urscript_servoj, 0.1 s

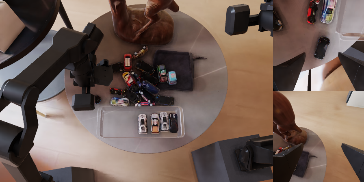R joints 0 69 73 -43 -1 0, 351 -305 283, 77 2 -63, 2 -100 -1, 86. L joints -28 112 84 -71 1 68, 288 153 57, -14 5 -99, -98 11 15, 74. Camera 15 40 748, 34 -6 -94, -17 -99 0
servoj([0.0034, 1.2109, 1.2805, -0.7587, -0.0238, -0.0050]) # right
rq_move(0) # right
servoj([-0.4892, 1.9626, 1.4741, -1.2358, 0.0186, 1.1898]) # left
rq_move(35) # left

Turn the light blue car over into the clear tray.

servoj([-0.4857, 1.8170, 1.3036, -1.0761, 0.0227, 0.7509]) # left
rq_move(7) # left
